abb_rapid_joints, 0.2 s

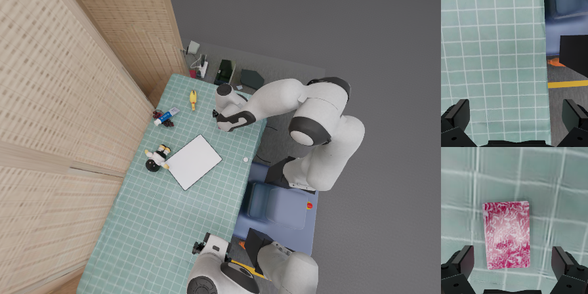R joints -6 21 -8 -130 4 149 18, 513 -393 60, -2 -1 -100, -99 -15 2, 72. L joints -1 -41 0 -155 -1 113 46, 322 247 296, -3 -1 -100, -100 2 3, 85. Camera 368 44 1076, 10 -25 -96, -93 -36 0
T_ROB_R: MoveAbsJ [-6.4,20.6,-8.5,-129.8,4.4,149.2,17.8], vmax, fine, tool0;
T_ROB_R: g_MoveTo 71.6;
T_ROB_L: MoveAbsJ [-0.6,-40.5,0.3,-154.8,-0.6,112.7,46.1], vmax, fine, tool0;
T_ROB_L: g_MoveTo 85.0;

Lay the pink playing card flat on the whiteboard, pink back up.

T_ROB_R: MoveAbsJ [-7.5,22.6,-7.5,-129.0,6.0,150.9,16.2], vmax, fine, tool0;
